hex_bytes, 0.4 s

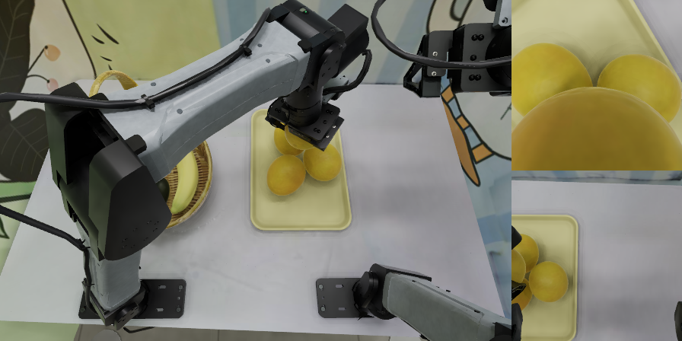R 252 278 245, -2 88 48, 100 1 2, 98. L 91 450 262, 18 98 8, 80 -10 -59, 73. Camera 577, -1 92 38, 100 1 0

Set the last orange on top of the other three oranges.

8008008008008008000017EB7B18128258158024D0
